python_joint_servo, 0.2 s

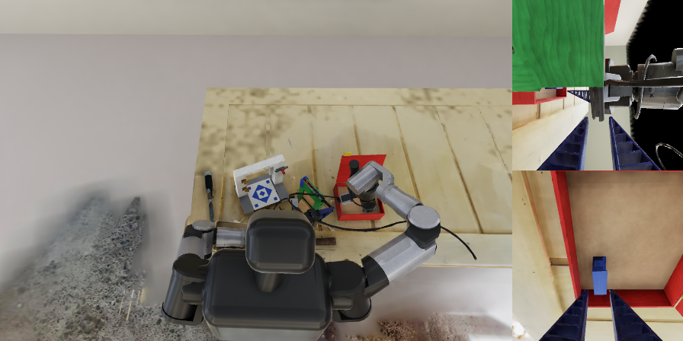R joints -78 -81 82 -93 -78 77 -148, 399 -441 99, 4 -26 -96, 100 8 2, 26. L joints -52 17 -79 -93 -62 28 -106, 342 -264 171, 50 -87 0, -2 -1 100, 25. Camera -134 11 1269, 51 3 -86, 2 -100 -2
right.servo_j([-1.358, -1.409, 1.423, -1.626, -1.358, 1.339, -2.577])
right.gripper.move(0.026)
left.servo_j([-0.914, 0.303, -1.372, -1.618, -1.079, 0.489, -1.851])
left.gripper.move(0.025)

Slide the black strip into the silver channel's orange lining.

right.servo_j([-1.359, -1.408, 1.422, -1.626, -1.359, 1.339, -2.578])
right.gripper.move(0.027)
left.servo_j([-0.896, 0.276, -1.386, -1.616, -1.080, 0.527, -1.818])
left.gripper.move(0.003)
